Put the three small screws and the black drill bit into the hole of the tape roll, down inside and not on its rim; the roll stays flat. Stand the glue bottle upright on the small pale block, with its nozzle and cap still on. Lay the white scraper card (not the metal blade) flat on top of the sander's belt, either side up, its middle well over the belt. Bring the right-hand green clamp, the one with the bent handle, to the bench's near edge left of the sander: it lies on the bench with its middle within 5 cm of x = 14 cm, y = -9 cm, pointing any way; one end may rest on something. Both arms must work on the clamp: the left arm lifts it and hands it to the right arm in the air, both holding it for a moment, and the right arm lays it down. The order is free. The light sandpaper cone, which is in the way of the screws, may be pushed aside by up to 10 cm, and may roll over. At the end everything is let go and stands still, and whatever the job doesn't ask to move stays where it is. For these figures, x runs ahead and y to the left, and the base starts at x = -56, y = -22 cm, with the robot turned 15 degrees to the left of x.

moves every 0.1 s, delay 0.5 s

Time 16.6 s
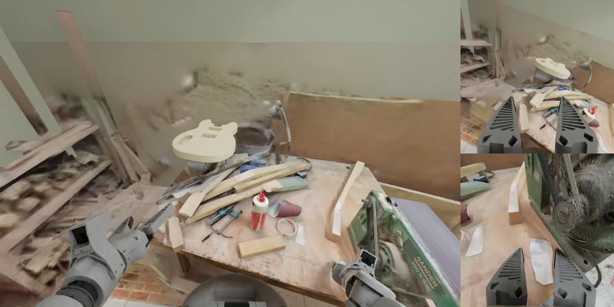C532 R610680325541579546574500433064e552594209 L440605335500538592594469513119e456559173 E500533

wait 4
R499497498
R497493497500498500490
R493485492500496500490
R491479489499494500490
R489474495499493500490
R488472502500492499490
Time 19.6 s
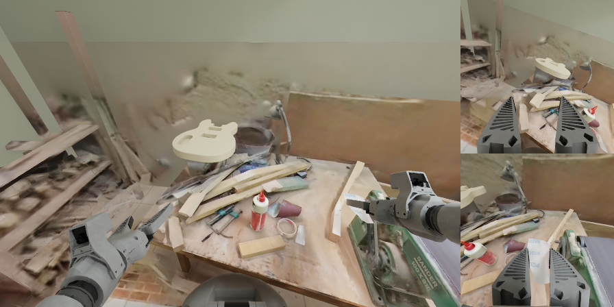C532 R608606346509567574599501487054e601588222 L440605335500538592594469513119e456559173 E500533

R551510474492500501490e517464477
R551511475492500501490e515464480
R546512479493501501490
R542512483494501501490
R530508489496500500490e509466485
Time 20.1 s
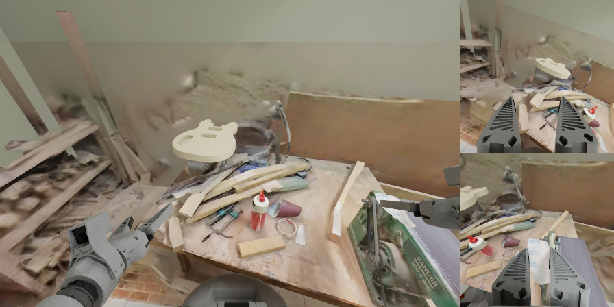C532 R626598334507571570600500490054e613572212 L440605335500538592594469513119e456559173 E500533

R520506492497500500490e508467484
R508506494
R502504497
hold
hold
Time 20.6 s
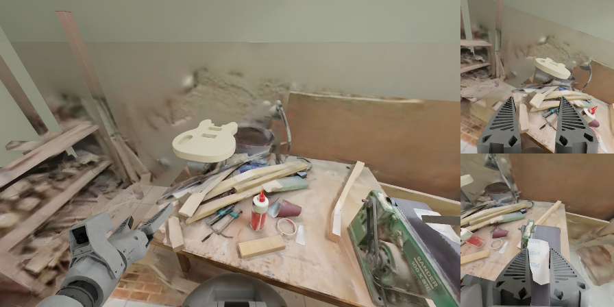C532 R648602325507578563599500489054e619559205 L440605335500538592594469513119e456559173 E500533

hold
R500502500
R500504500
R501509500e500487491
R501513500e500484489
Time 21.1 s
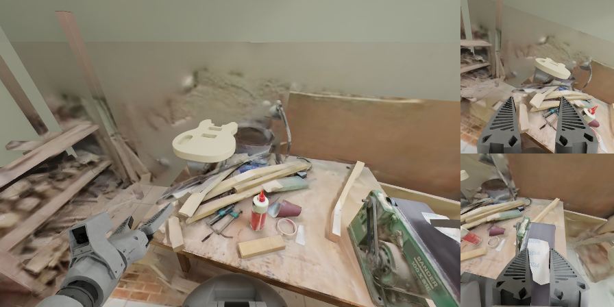C532 R650603324507579561599500489054e620552202 L440605335500538592594469513119e456559173 E500533

R501517497
R500517498
R502511499
R502507499e500494496
R502504499e500493497
R500504498
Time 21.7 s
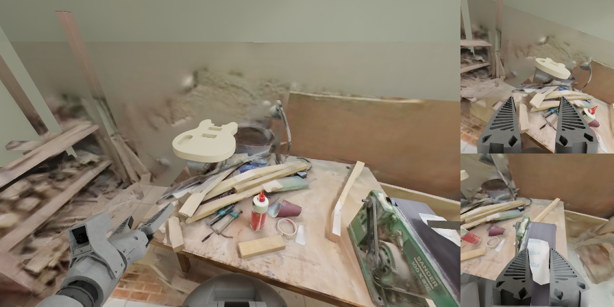C532 R649607324506579561599500490054e620549199 L440605335500538592594469513119e456559173 E500533

R500502499500500500518
R500501500500500500518
R500501500500500500514
hold
hold
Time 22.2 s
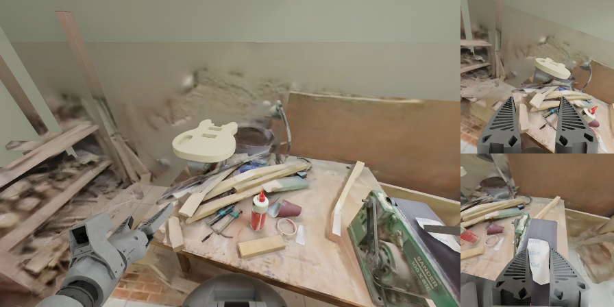C532 R650610324506579561599500490054e620548198 L440605335500538592594469513119e456559173 E500533

hold
hold
hold
hold
hold
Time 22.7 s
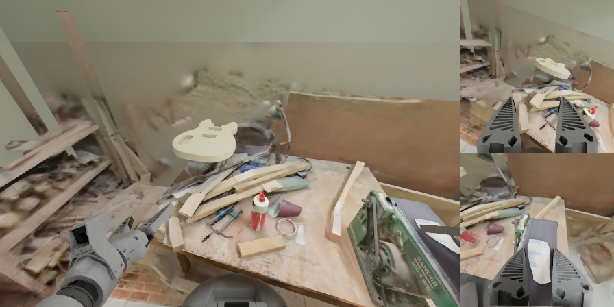C532 R650611324506579561599500490071e620547198 L440605335500538592594469513119e454560173 E500533

hold
R500496500 L502504501499502501483
R500492500 L504508503499504502483
R496484500499499500500 L509518506497509504476e462514506
R492479500499498501500 L512526508495512505485e449519511
R480481502499493501500e506481500 L517531511495516507475
R469485504499489500500e505478498 L518534512495517508485
R456495507499485500500 L517535513494518508476
R450501509500482500500 L516535513494518509485
R449507510500481500500 L516534514494518509475
R450512509500480501500 L515535513494518509484
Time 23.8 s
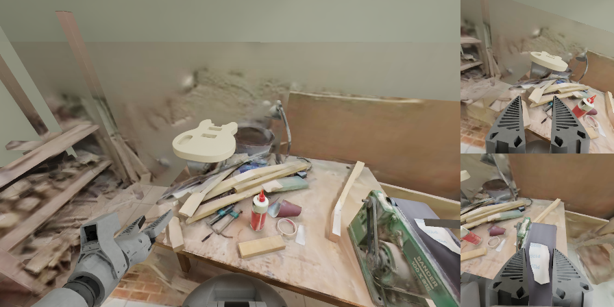C532 R646602325503579562600500495071e622544199 L445616338513545588597478497070e438567179 E500533

R452519510499480501500 L514534513495517509485
R455523510499481500500 L515535513495517509495
R460530511500481500500 L514535513494518509500
R462535512500480501500 L513535513494518509500
R469535512500482501500e508509524 L511534514494517509500
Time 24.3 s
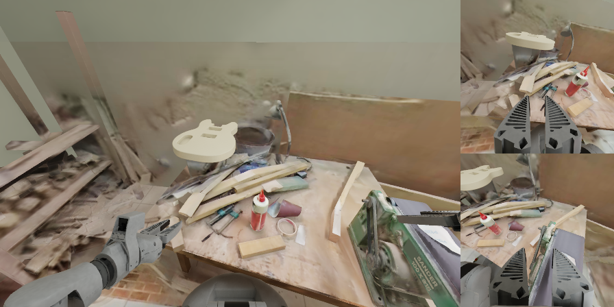C532 R625604329486579560597500523071e624539201 L452632343530556577595488471031e419576194 E500533

R473533512500484500500e507511524 L510534515495517509500
R482520512502489500500 L507530515496515509500
R488511510502493500500 L506525515496514508500
R494504505501497500500 L504516513498510506500
R497500503 L498510512499506504500
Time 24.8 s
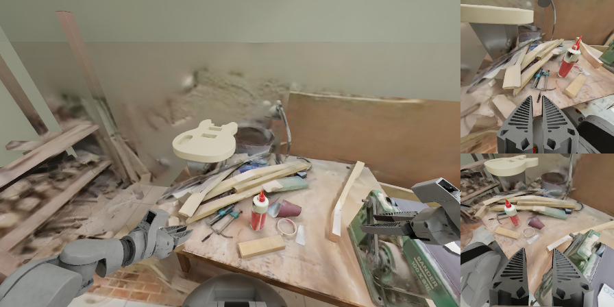C532 R606621333467580551584501554071e627539208 L462650347543568559583496445025e402579217 E500533

R499498502 L499504507500503502500
R499498502 L498500505
R500499501
hold
hold
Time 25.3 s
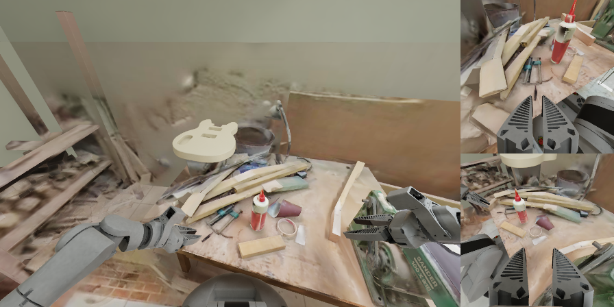C532 R600627336461579548578500562071e629541214 L466663352546577545570499428025e394578238 E500533

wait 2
L501503502
L503505504
L506510508
L509515511500498500500
L510518514
L512520515
L510518515501498500500
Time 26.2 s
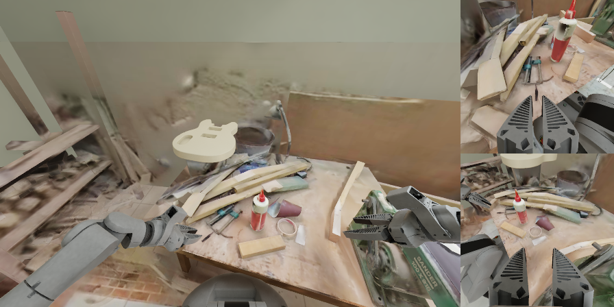C532 R600627337461579548578500563071e629541214 L466664353546577544569500428025e395579241 E500533

L509515514
L507513510
L505511508
L503509505
L503507504
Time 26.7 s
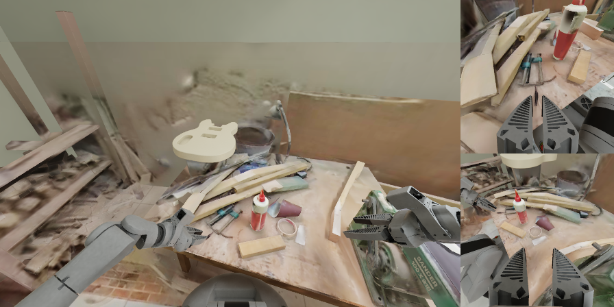C532 R600627337461579548578500563071e629541214 L471674358545577545571500429026e399583246 E500533

L502505503
L502503503
L501501502
hold
L500500501500500500480
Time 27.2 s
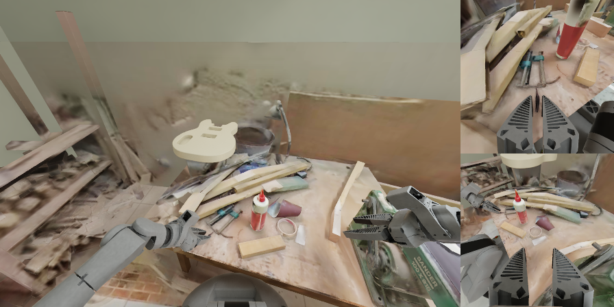C532 R600627337461579548578500563071e629541214 L474680361545577546571501430026e402586249 E500533

L500500500500500500480
L500500500500500500494
hold
hold
hold
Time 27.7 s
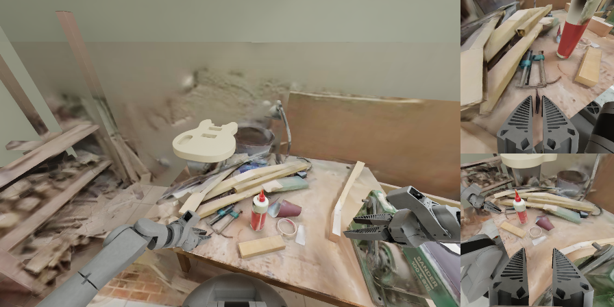C532 R600627337461579548578500563071e629541214 L474680361545577546571501430011e403586250 E500533

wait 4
L501496500
L501491500
L508482498
L515476497
L529471496
L540468496
L549468496
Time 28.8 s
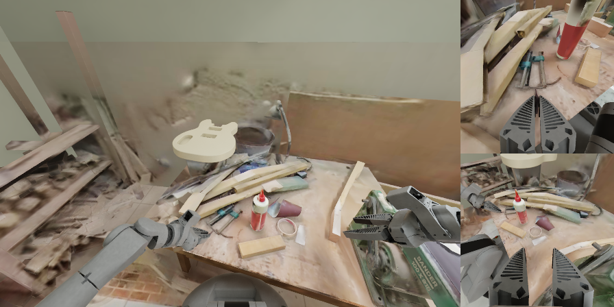C532 R600627337461579548578500563071e629541214 L475677361545577546571501430010e403587250 E500533

L550469497
L552475496500501499491
L554480496
L555489496
L558494495
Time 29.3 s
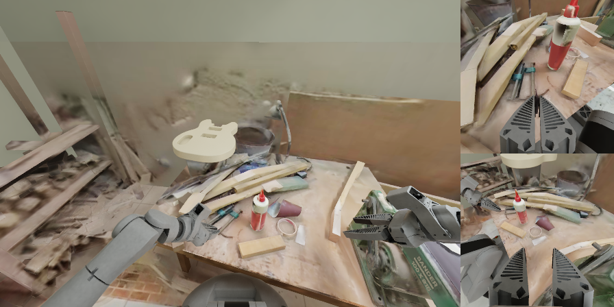C532 R600627337461579548578500563071e629541214 L493664358544577546571501430010e410591254 E500533

L557499495
L557501496
L556505503
L554508509
L552511520
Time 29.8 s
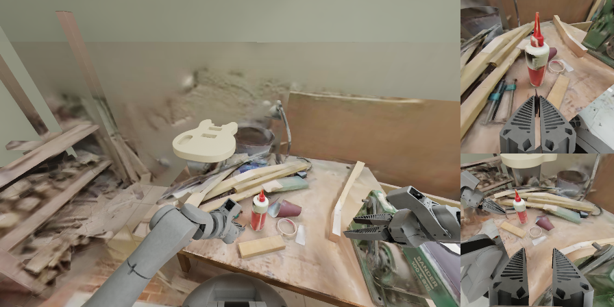C532 R600627337461579548578500563071e629541214 L517659355545577545570501429010e424597260 E500533

L551514527500501499491
L546514528
L542511527
L531507519
L521503513
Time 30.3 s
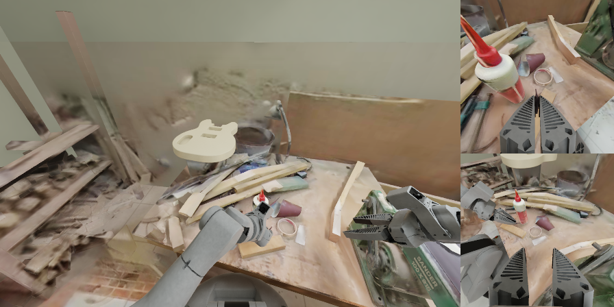C532 R600627337461579548578500563071e629541214 L547664358545577545570500429010e447599269 E500533

L509501507
L504500503
hold
hold
hold
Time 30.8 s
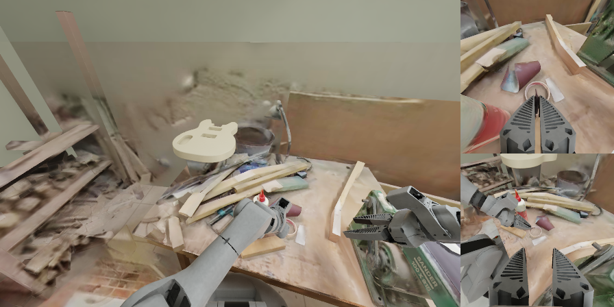C532 R600627337461579548578500563071e629541214 L561669367546577544570500428010e459595278 E500533

hold
L501501502
L503502502
L506504504
L508506506
L509509507
L509510507
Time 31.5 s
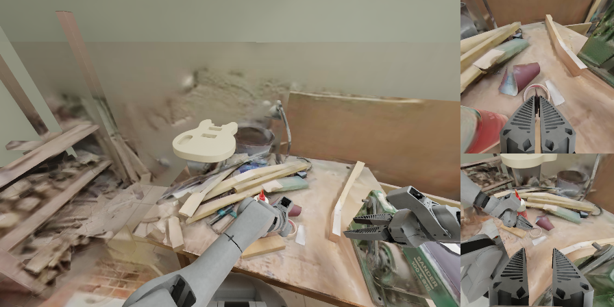C532 R600627337461579548578500563071e629541214 L562669368546577545570500428010e461594279 E500533

L506512505e501493512
L504513503e499494511
L498513504
L499512502
L500509499
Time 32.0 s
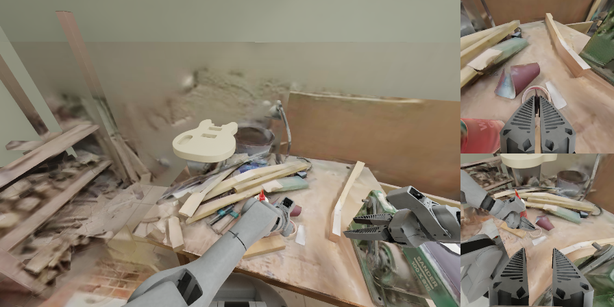C532 R600627337461579548578500563071e629541214 L567674370546577544570500428010e463592282 E500533

L501506498
L502503499
L502501498
L502499499500500500514
L501500499499500500510
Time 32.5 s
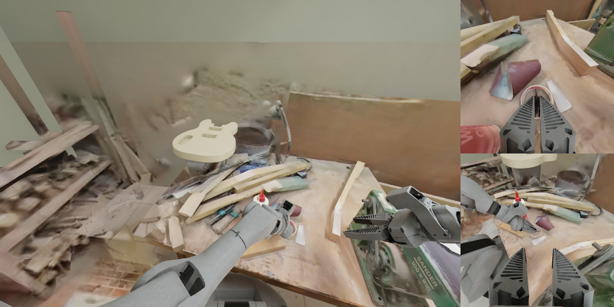C532 R600627337461579548578500563071e629541214 L566679372546577545570500428010e464590285 E500533

L501500498499500499508e497499503
L500501498
L497501501
hold
hold
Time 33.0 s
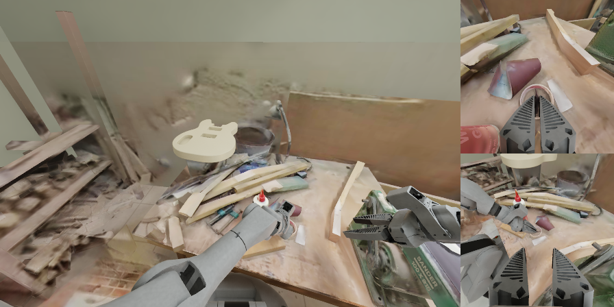C532 R600627337461579548578500563071e629541214 L567679371546577545570500428018e464590285 E500533

hold
hold
hold
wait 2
L500495500
L500490500
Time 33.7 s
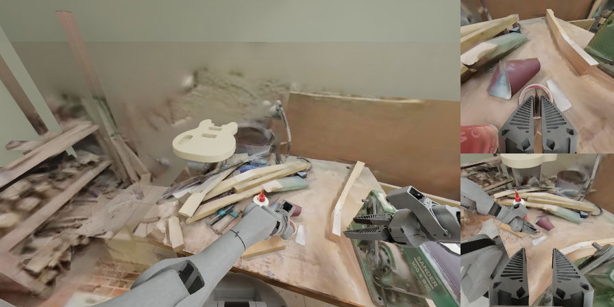C532 R600627337461579548578500563071e629541214 L567680371546577545570500428018e463590286 E500533

L492483494
L485478488
L473476478
L464476472499498501500
L455479468499497501506
L453482466499497501506
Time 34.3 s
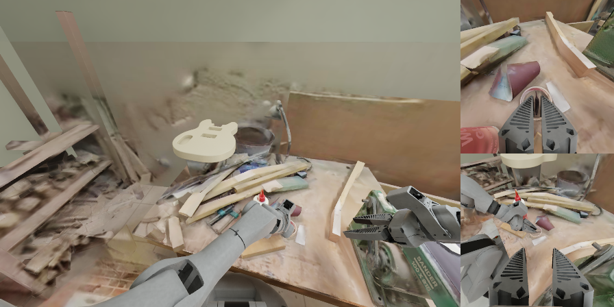C532 R600627337461579548578500563071e629541214 L567674371547576545569500428018e461592284 E500533

L447491473499498501506
L444497479499498501500e456505475
L439505489
L436509496499498501500
L436511503499497501500
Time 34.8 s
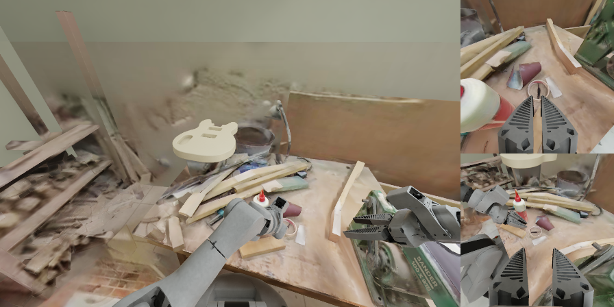C532 R600627337461579548578500563071e629541214 L550660360545576547571500430023e448597273 E500533

L440510506
L442509513500498501500
L442509519
L447509519500498501500
L450509519
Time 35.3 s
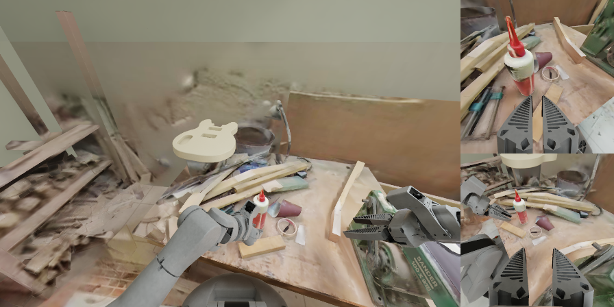C532 R600627337461579548578500563071e629541214 L522660356543576548574500433025e428597263 E500533

L466507513
L475505510
L488502505
L494501502
hold
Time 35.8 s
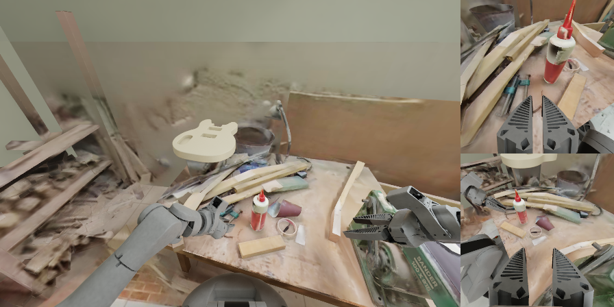C532 R600627337461579548578500563071e629541214 L496663365542576549576500435025e412592260 E500533

hold
L500503503500499499500
L502506504
L505514507
L508519511499499500500
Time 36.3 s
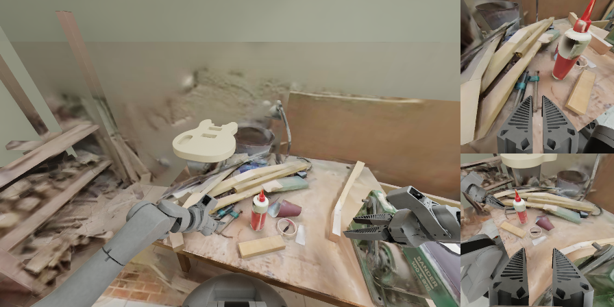C532 R600627337461579548578500563071e629541214 L490664367541577549576501435025e408589260 E500533

L507521514
L507520515
L505518511
L504515509
L503513506
L502511505
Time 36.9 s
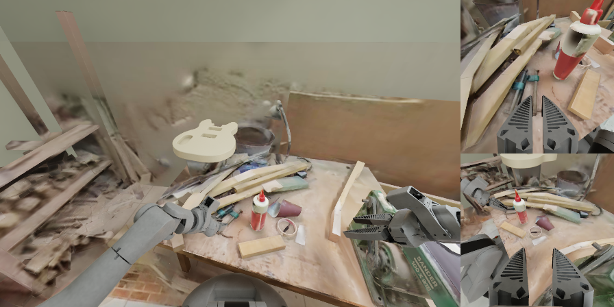C532 R600627337461579548578500563071e629541214 L493671371541577549577499436025e411590263 E500533

L501508504
L500505503
L500503502
L499502501
L499501501500499500475
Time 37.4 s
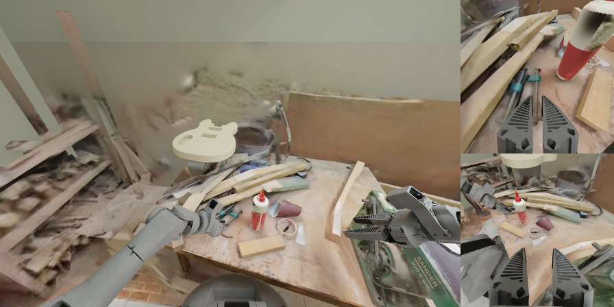C532 R600627337461579548578500563071e629541214 L495679374541577549577499436025e414591266 E500533

L499501500500499500475
L499501500500499500488
L498501500500500500488
L498501500500500501488
hold
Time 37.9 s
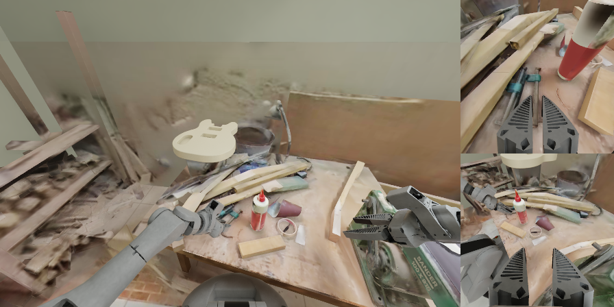C532 R600627337461579548578500563071e629541214 L496680375541577549577499436013e415592267 E500533

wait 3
L499497500
L500494500
L501486500
L501478501
L500474497501503499490
L500475491500507498490
L496480482500512499490
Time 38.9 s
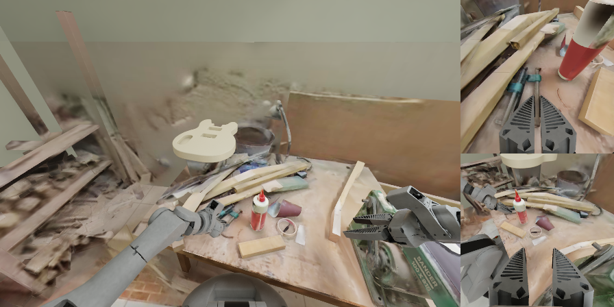C532 R600627337461579548578500563071e629541214 L495680374540577549577500437013e415591267 E500533

L492483477500515500490
L492485474501518500490
L494488471501519499490
R494501500500498500500 L500488473501520499490
R488502500500496500500 L507489473500520500490
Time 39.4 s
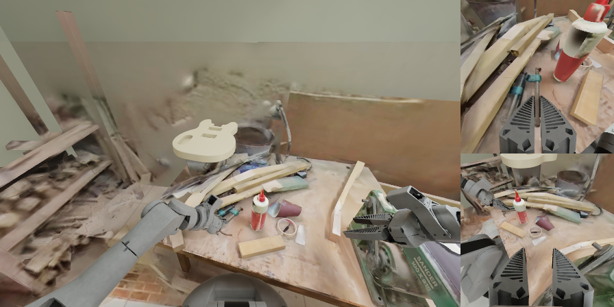C532 R600627337461579548578500563071e629541214 L494670370545577545572499430013e409587266 E500533

R473505499500491500500 L514487479501520500490
R462507498500487500500 L519486484502519499490
R451509497500484500500 L523486485501519499490
R445511496499482500500 L524487486501520499490
R442511496499480500500 L526485488501520499490
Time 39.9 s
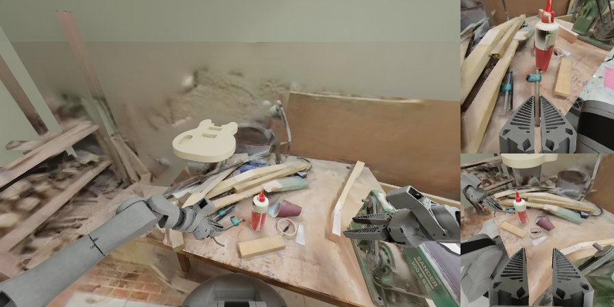C532 R599627337460579547577500564071e630541216 L493666356557577528546499411013e397576268 E500533

R442511497500480500500 L527485489501519499490
R443510498500481500500e502502538 L530484490502519499490
R443510498500481500500e501501542 L531484490502519499490
R450504504502483500500 L529485491501518499490
R455504503502485500500 L527486492501516498490
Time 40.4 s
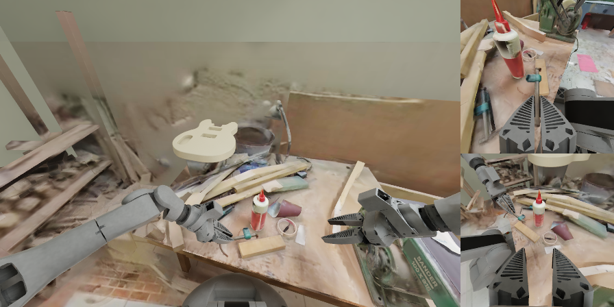C532 R573633335448579532554501584071e632541228 L504661345563577505510499401013e397571279 E500533

R469494513504489500500 L520489496501511498490
R475489520505491500500e498520523 L514492497501508499490
R484487521505494500500e498514517 L507495498500504500490e503492511
R492485521505497500500e499507511 L505495498e500492507
R498487516504499500500 L501495502
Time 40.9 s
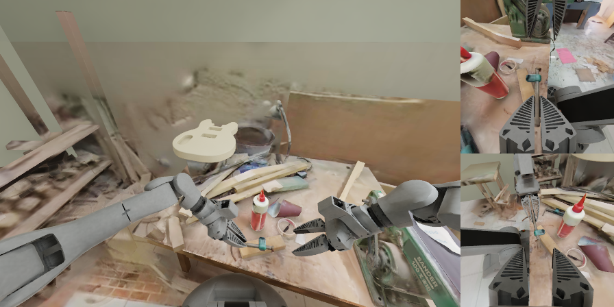C532 R551641329441579515532505595071e632544242 L516657339562577489483499402013e403569289 E500533

R500497504 L502497500
L502498497
L502498497
L502498498
L501498499
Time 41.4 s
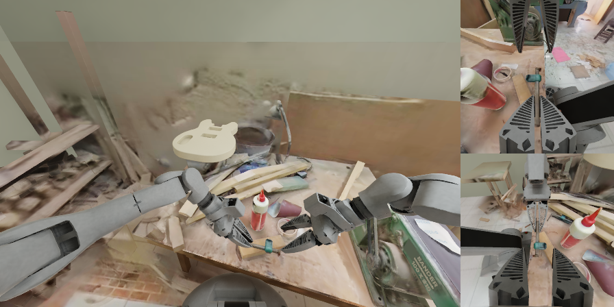C532 R545638334440579514524501597071e632549248 L519656339561578485477500403013e406568294 E500533

hold
hold
hold
R499503501500500499496
R498506501
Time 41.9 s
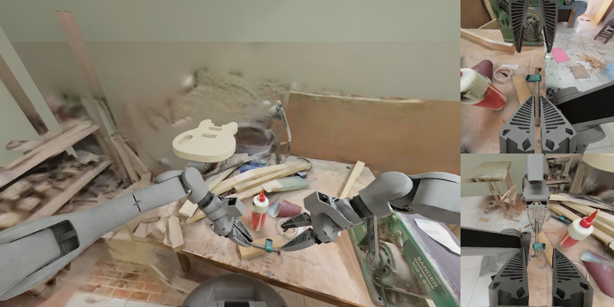C532 R545638334440579514524501597071e632549248 L519655338562577485476500403013e406567295 E500533

R494510505e495521500
R491515507e490536497
R485516512
R485518512502501501500
R487517511e483535498
R488516509e483532497
R487513504
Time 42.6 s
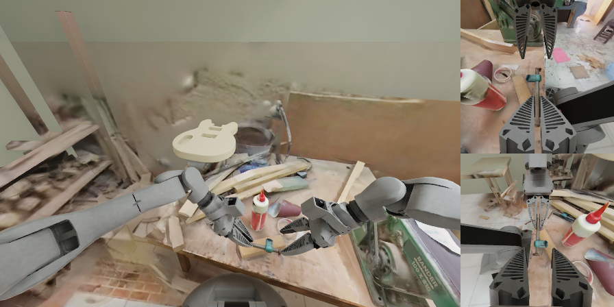C532 R544645333441580513523502597067e630555249 L519655338562577485476500403013e406567295 E500533

R490509503
R495505503
R497504502
R499502501
hold
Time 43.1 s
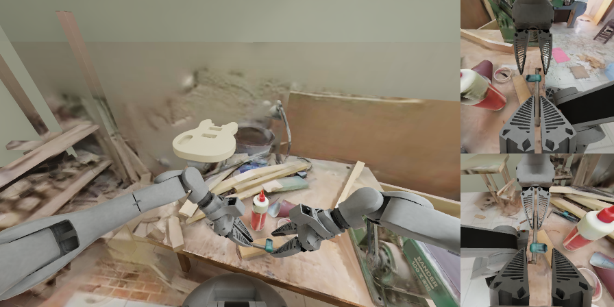C532 R537654336441579514524500597067e624569249 L519655338562577485476500403013e406567295 E500533

R501501500500501500465e497504497
R501501500500501500465e497504497
R500502499500500500483
R501501500500500500484
R501501500500500500484
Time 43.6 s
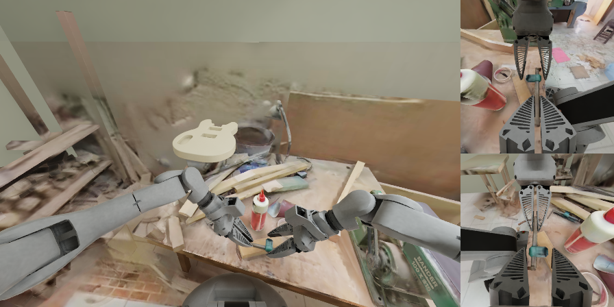C532 R536655337441579515524500597067e622572249 L519655338562577485476500403013e406567295 E500533

R501501500500500500484
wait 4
L501500500500500499520
L501500500500500499520
L500500500500500500517
R498498500 L498502502
R499498500 L498502502
L498501502
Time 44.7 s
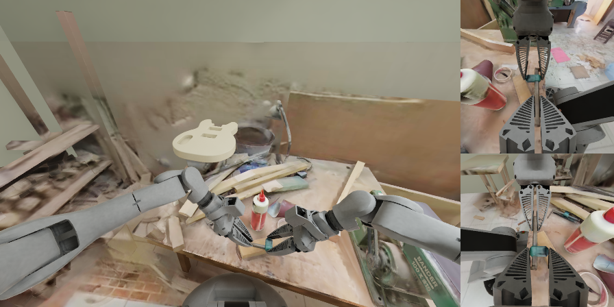C532 R536656337441579515524500597049e621573249 L519655338562577484476500403021e406567295 E500533

L498501502
L497497502
L496492502
L494484505500499499519
L493479507500498498519e488484501
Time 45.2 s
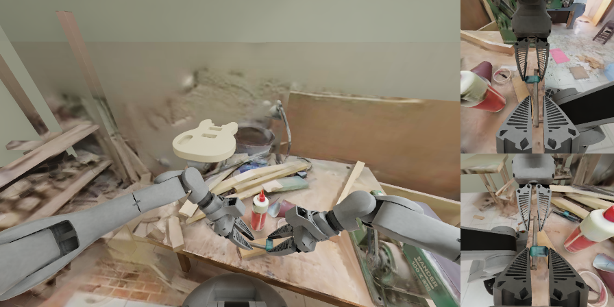C532 R536656337441579515524500597049e621573248 L520655338562577484476500403031e405567294 E500533

R502501499500502500490 L493482513500494497532e486485498
R505501498500504500490 L492485522501490496523
R512505494499509500490 L495493527501487494533
R517508490499513500490 L498502527500485493523
R522512483498517499490e499497459 L500506528499484492521
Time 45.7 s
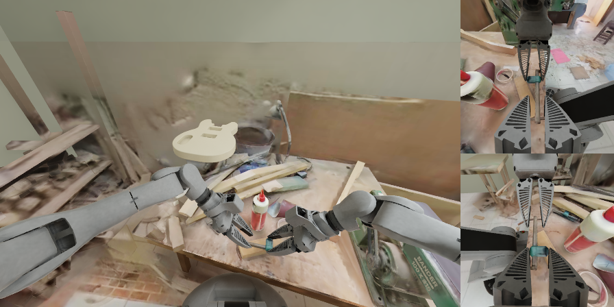C532 R536656337441579516525499597049e622572247 L517649340564575486478500402053e403565293 E500533

R523514478498518499490e495500453 L502505528499484492511
R522516474497519501490 L505505528499484492506
R521516474497519501490 L508505528499484491500
R522515477497519501490 L510505524499485492500
R522512480498519501490 L511504521500487493500
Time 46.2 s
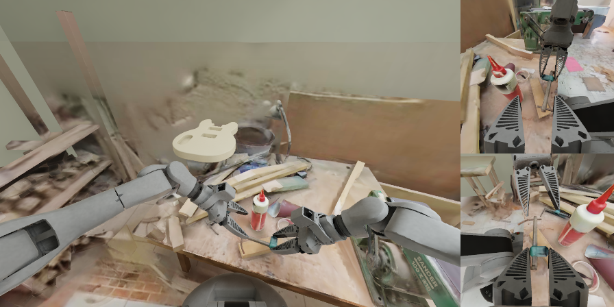C532 R543655338445579528542497591049e622571238 L515646354572569503501503400094e400565290 E500533

R523511482498520501490 L509503513500491495500
R523510482498520501490 L506502508499495496500
R523509484499520500490 L504499503499498498500
R524509485499520500490 L503498502
R523509485499519501490 L502498500
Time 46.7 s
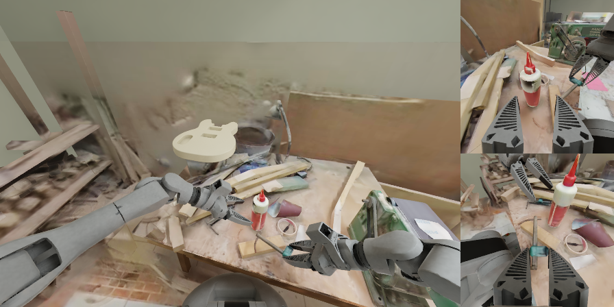C532 R556660330458579545572498570049e615572215 L518648370577559524529502404099e402572285 E500533

R524508486500519501490 L502498500
R524509487500520501490
R524508489500520501490
R522509489500520501490
R520510488500520501490
